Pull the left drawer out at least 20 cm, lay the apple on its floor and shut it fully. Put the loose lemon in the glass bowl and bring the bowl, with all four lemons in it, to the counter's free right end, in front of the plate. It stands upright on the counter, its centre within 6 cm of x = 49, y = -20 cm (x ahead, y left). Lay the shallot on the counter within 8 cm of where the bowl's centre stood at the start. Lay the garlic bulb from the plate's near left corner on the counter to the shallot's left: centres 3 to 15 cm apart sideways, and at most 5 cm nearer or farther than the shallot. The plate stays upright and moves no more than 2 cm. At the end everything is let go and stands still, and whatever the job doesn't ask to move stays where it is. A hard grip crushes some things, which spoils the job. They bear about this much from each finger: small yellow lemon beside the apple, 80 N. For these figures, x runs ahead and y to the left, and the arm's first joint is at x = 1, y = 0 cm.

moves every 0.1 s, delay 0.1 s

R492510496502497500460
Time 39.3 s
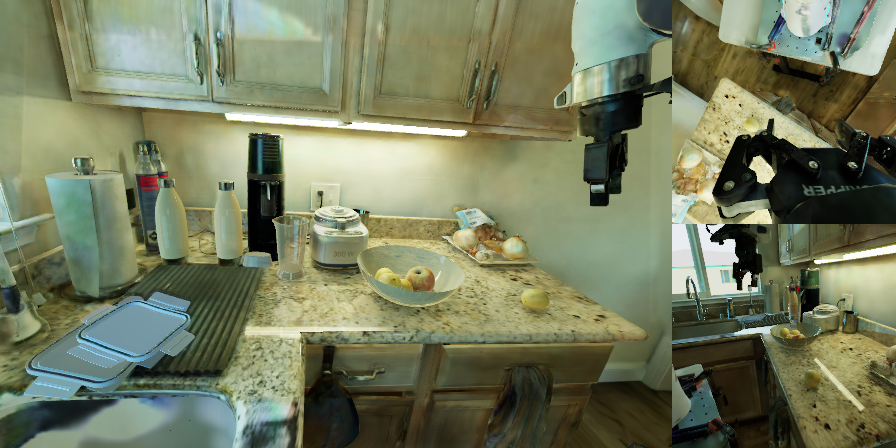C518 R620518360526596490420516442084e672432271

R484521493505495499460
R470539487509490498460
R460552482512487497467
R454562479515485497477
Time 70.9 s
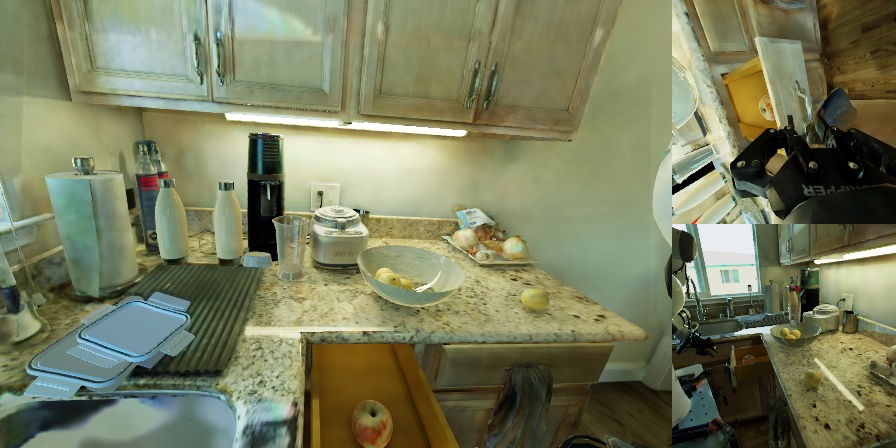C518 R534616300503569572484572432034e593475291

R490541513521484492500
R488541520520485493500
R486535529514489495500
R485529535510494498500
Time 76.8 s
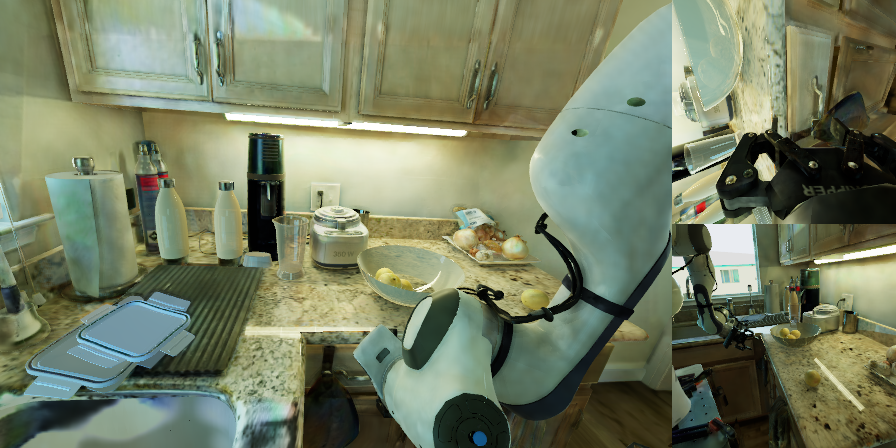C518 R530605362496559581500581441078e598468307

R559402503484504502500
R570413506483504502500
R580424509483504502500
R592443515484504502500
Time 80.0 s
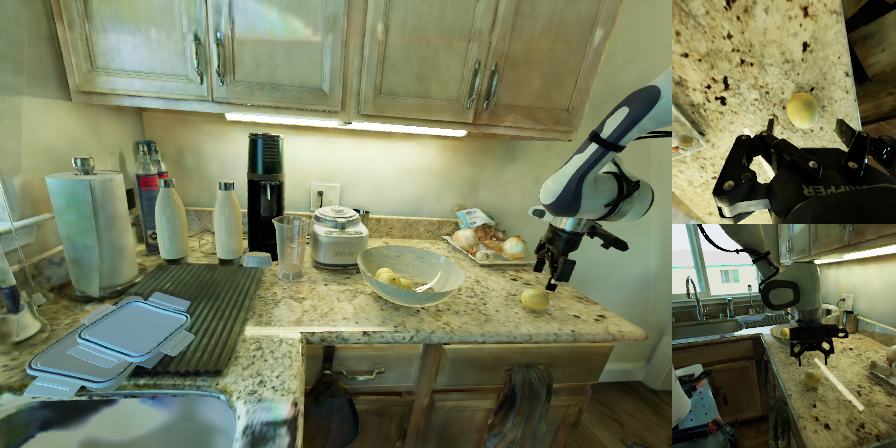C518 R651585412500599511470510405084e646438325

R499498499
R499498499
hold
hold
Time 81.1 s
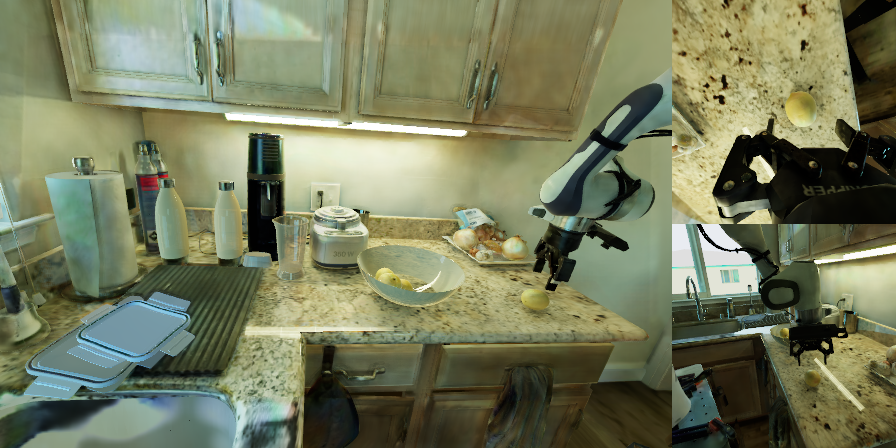C518 R651585411499599510470509405084e647438325

hold
hold
R500512502
R499523502
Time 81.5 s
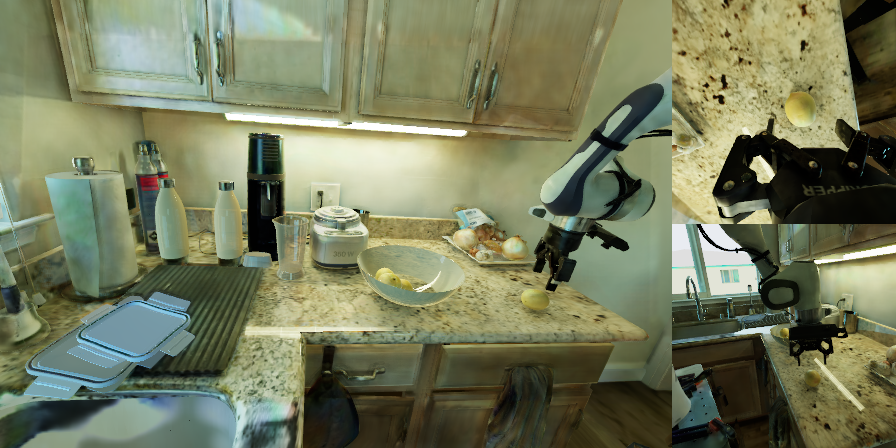C518 R651585411499599510470509405084e647438325

R499525503
R502530505
R503531508
R502530510
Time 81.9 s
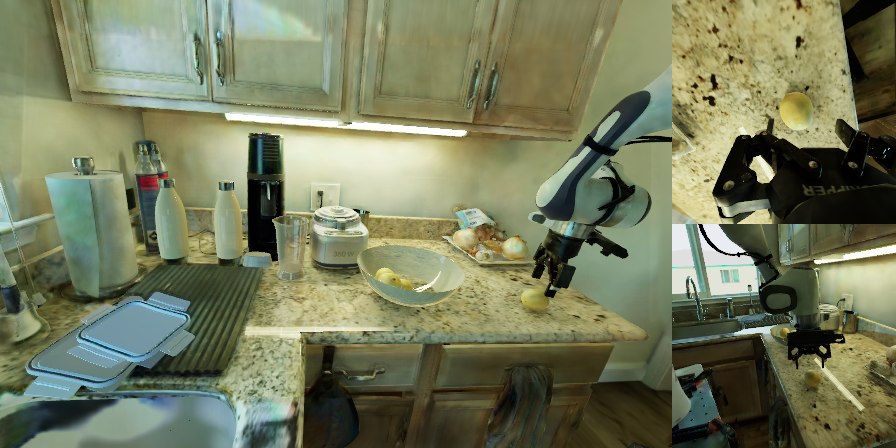C518 R650589409497600509470508405084e646439328

R503528510
R502525510
R502522510
R502520509
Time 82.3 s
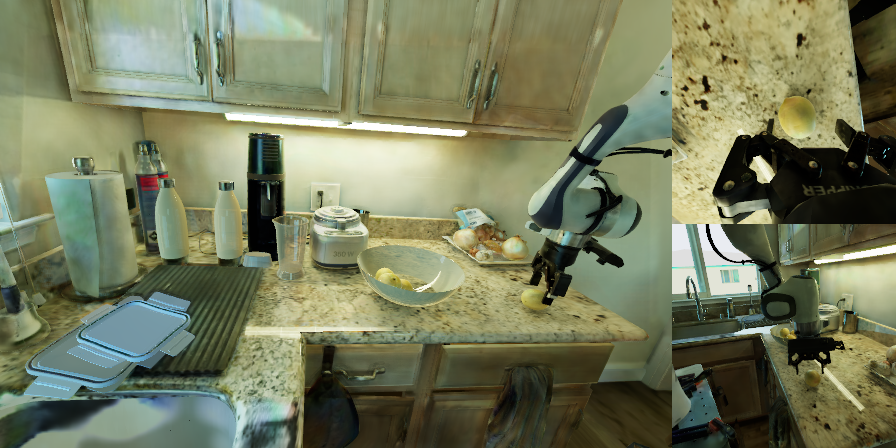C518 R650595410498600509470508405084e643443332

R502519509
R502519509
R502518508
R502516508
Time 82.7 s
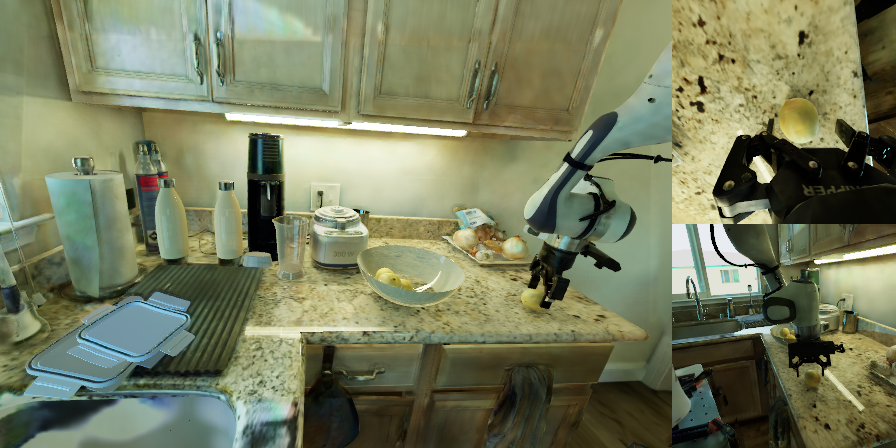C518 R650598410498600509470508405084e642444334

R502513507
R502511507
R502510507
R502510507502500499460
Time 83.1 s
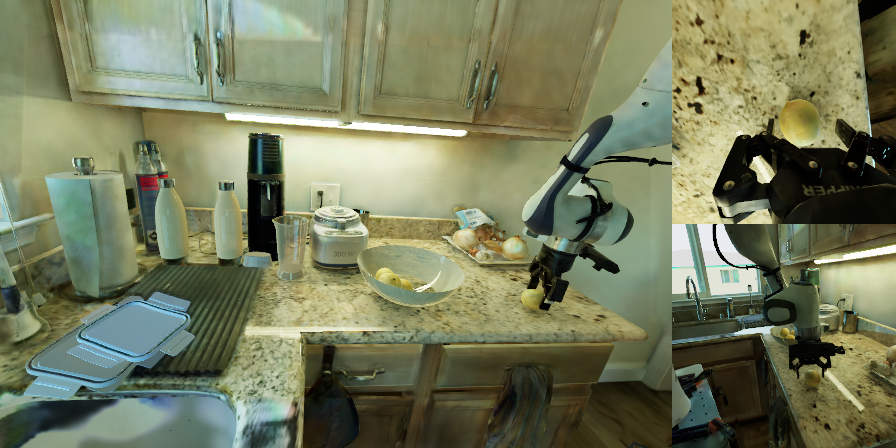C518 R650599410498600509470508405084e642445336

R502510507502500499460
R502509505501500499460
R501507504500500498460
R500504502500500499460
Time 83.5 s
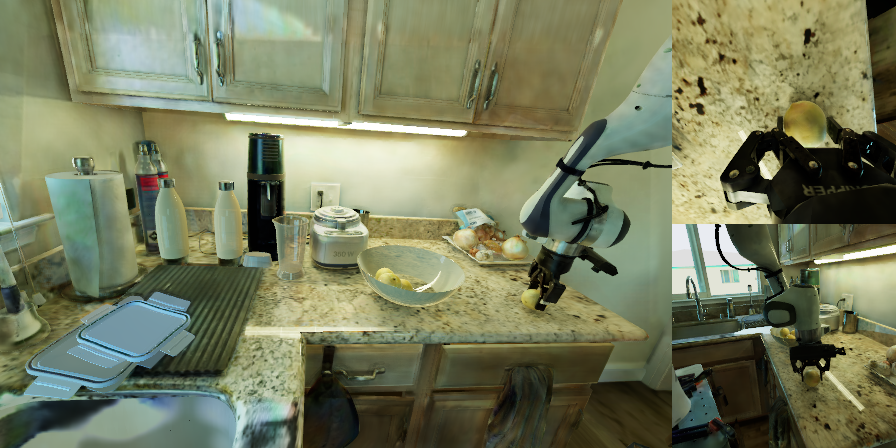C518 R650600412498599511470510405058e641446337

R501504500500500499460
R501503500500500499460
R501503500500500499460
R501503499
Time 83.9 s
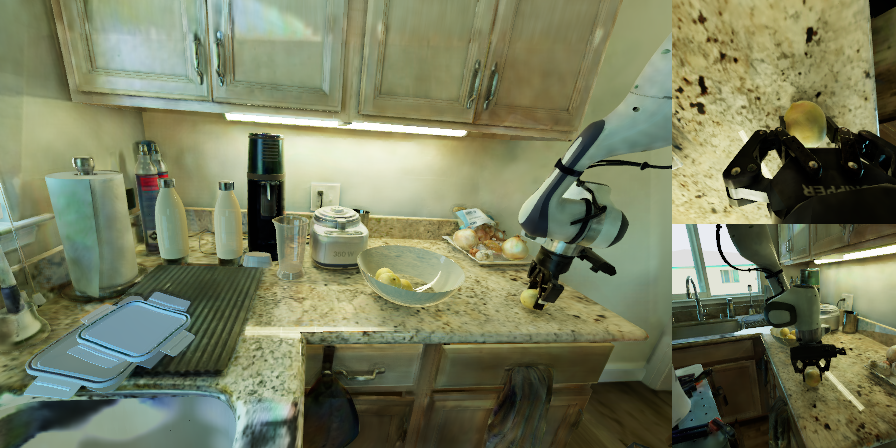C518 R650600412499599511470510405054e641447337

R501503500
R501503499
R501503499
R501503499
R501503499
R501503499
R501503499
R501503499
R501503499
R501503499
R501503499
R501487498
R501471496
R501445493
R497421486
R486410478498502504490
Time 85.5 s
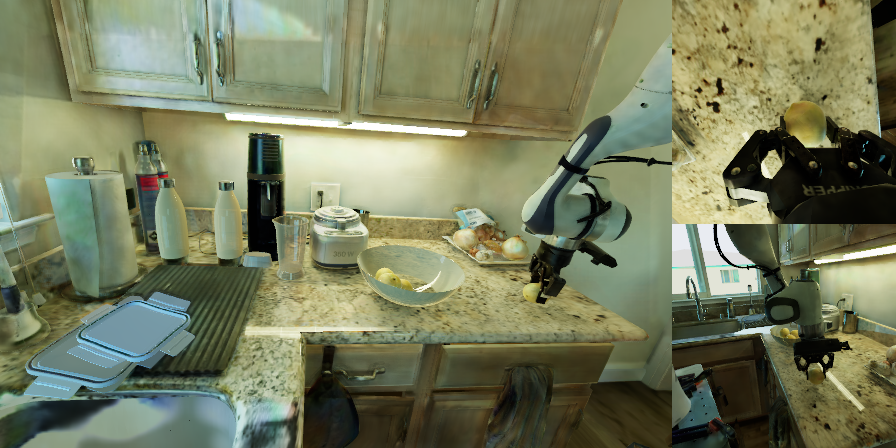C518 R653594415504599513473513405054e641444333

R482428471497503507490
R476432464496504509490
R481455466495503508490
R457469474496503507490
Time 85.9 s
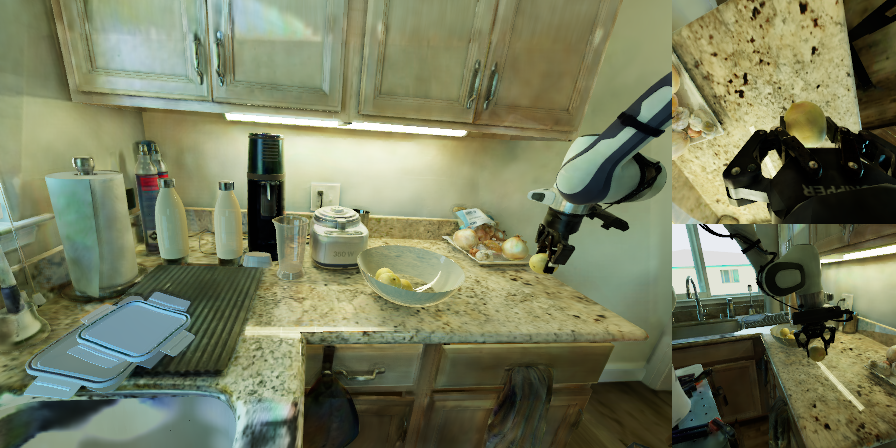C518 R651572415504599514473514405054e655434318

R433481481497503506490
R413492486497502503490
R404498491497502500490
R403501497496502499490
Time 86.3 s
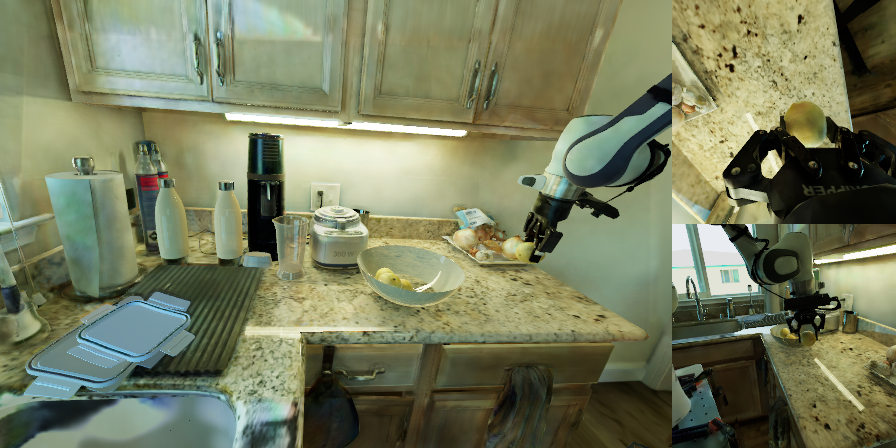C518 R632565412497599513472512405054e661431313

R408503503497503497490
R411504507497503496490
R412504509498503496490
R413509509498503496490e441526514
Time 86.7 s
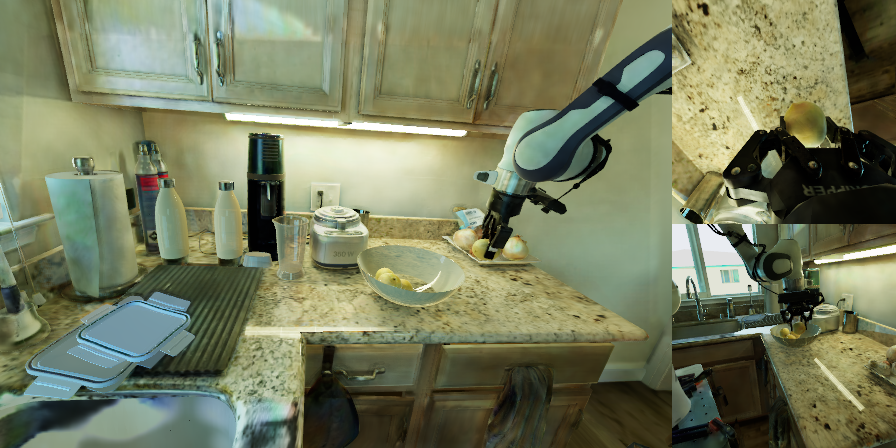C518 R602564412496599512473511404054e645435315

R414513510498503497490e443530516
R431536508497504497490
R450557509497504497490
R475569508498504497490
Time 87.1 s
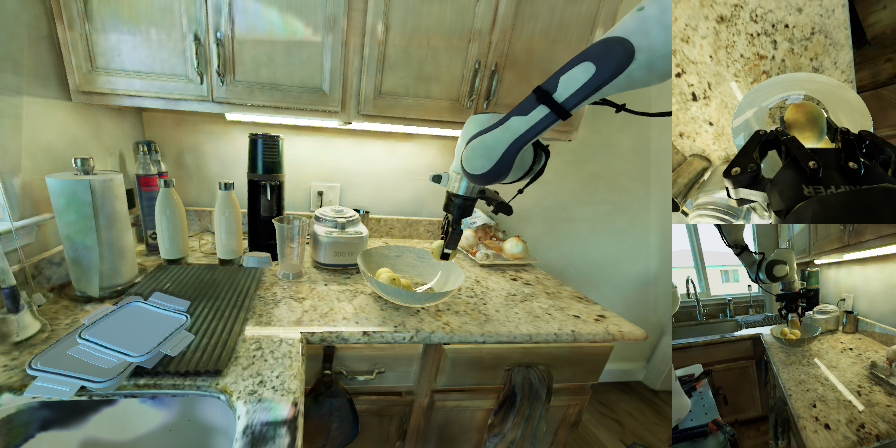C518 R576570413496599512473510404054e629443319

R490571509499504497490
R498555509500502498490
R499538507
R498523506
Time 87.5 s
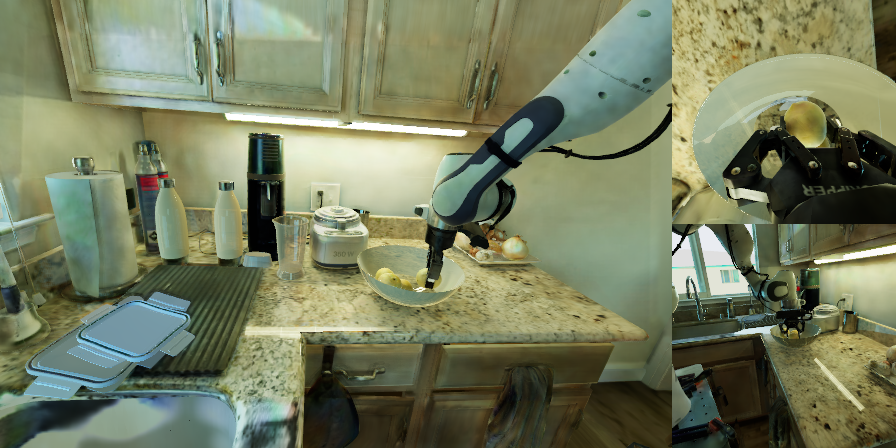C518 R573591414500599510470510405054e617454326

R497514504
R498506503
R501504501
R503503500
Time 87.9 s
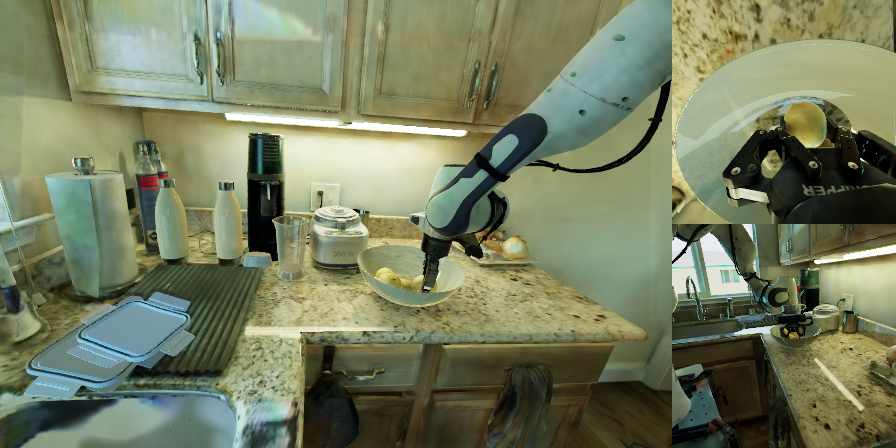C518 R571596416499599511470510405054e614458328

R503502499
R503502499
R503502499
R503502499500500499514
R503502499500500499514
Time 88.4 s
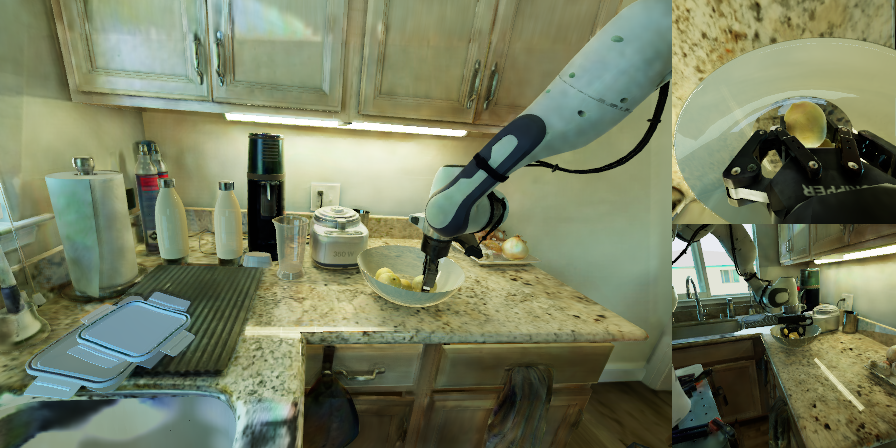C518 R571596416499599511470510405054e614459329

R503501499500500499514e503499503
R502500499500500500508e503498503
R500496500
R498494499
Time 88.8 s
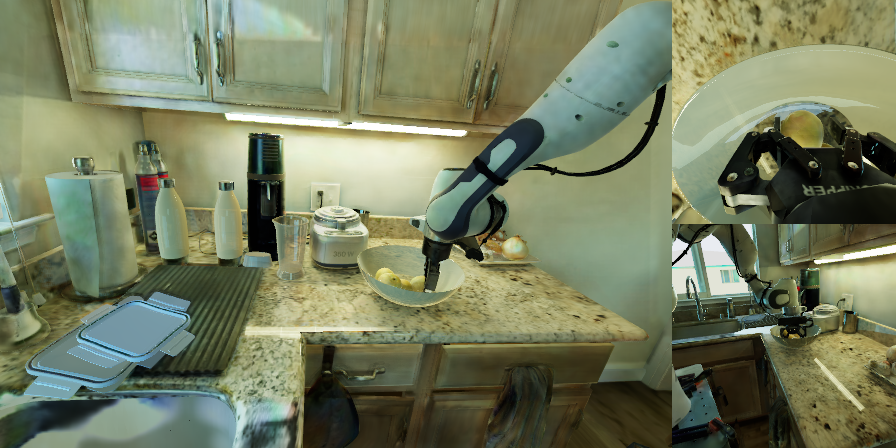C518 R573598416500599510470509405068e614459329

R497494499
R497494498
R498494498
R500495498
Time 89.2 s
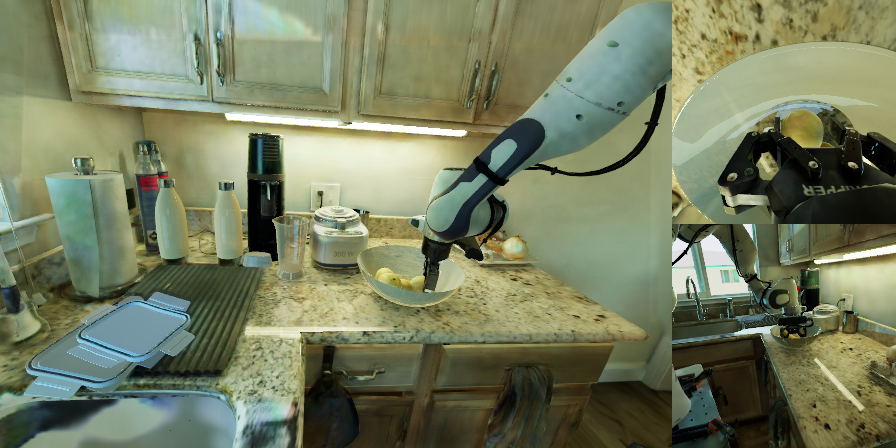C518 R572598416499599511471510405068e614459329

R501497498
R502499498
R503500498
R502501499
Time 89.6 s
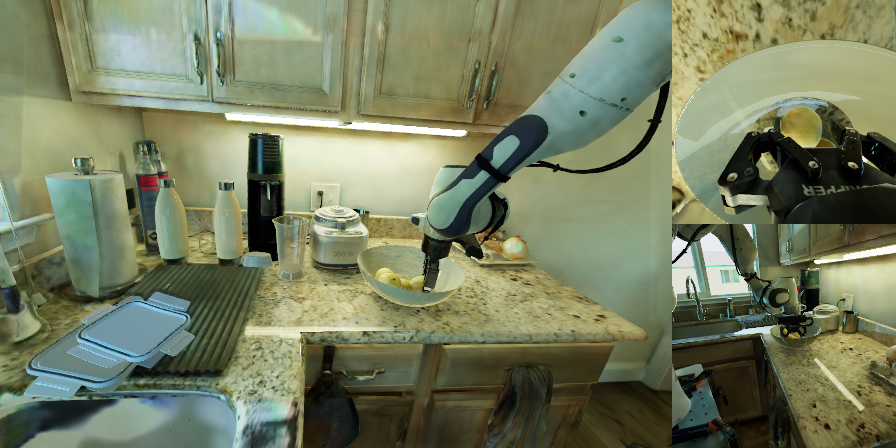C518 R572597416499599511471510405068e615458329

hold
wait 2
R500485500
R500469500
R504455499496510503474
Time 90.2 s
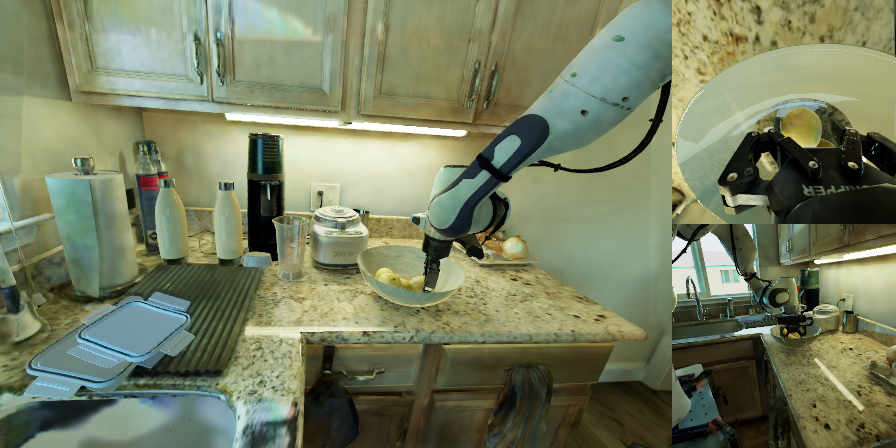C518 R572596416499599511470510405068e616457329

R510446497493520506474
R516444496490528509477
R519446494488533512487
R523455494487535513500
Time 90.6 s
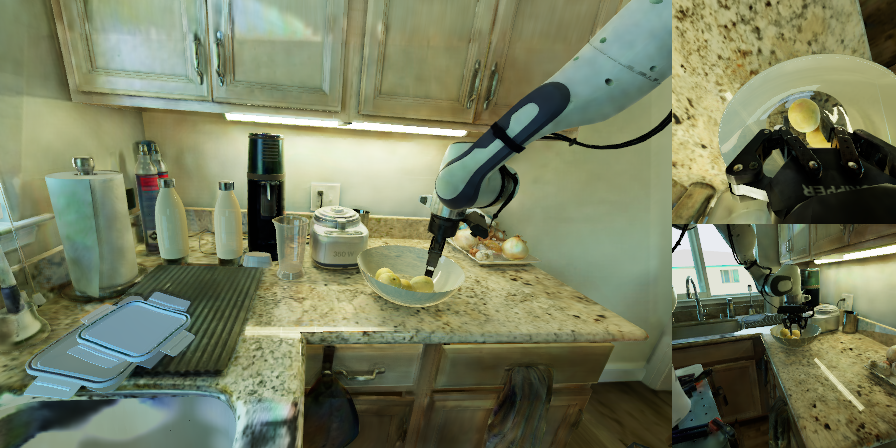C518 R574582417495600507452504412044e622450326

R527463495487536514500
R533474497487536514500
R538482499487536514500
R542489501487535514500
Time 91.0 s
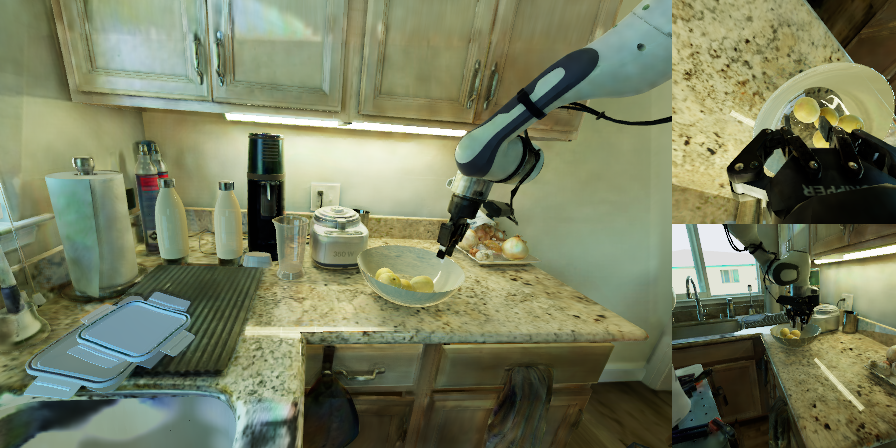C518 R583571418483598501424487436042e632444325

R543492502487535514500
R534500502487536514500
R523507502487536515500
R506515500489532513500
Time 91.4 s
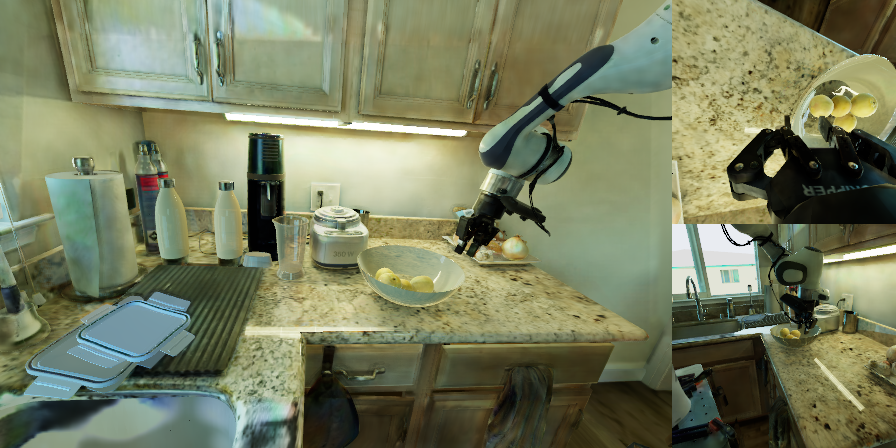C518 R597570419469595498409470470042e639441326

R494520500490527512500
R489517501494518507500e494508511
R489513504497510504500
R492508507499505502500
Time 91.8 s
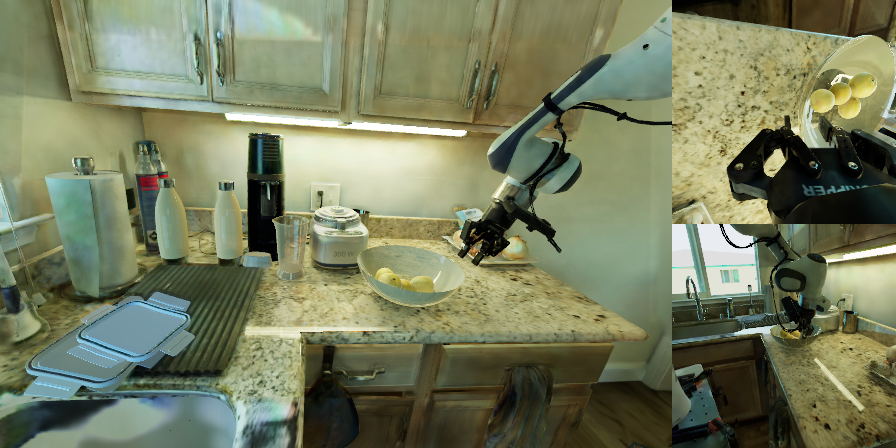C518 R598574417459591498409459496042e640441327

R495504509500503501500
R496503510
R496502510
R496503509
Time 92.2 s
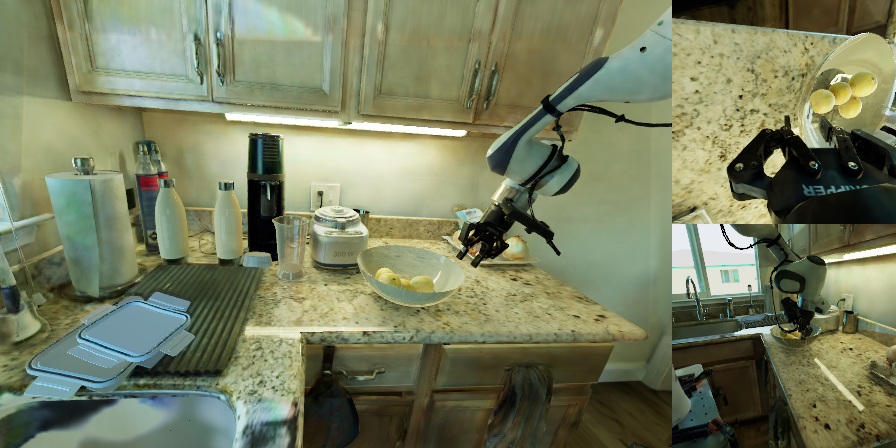C518 R598575417458591498409458499042e640442328

R497503508
R498503505
R499502503
hold
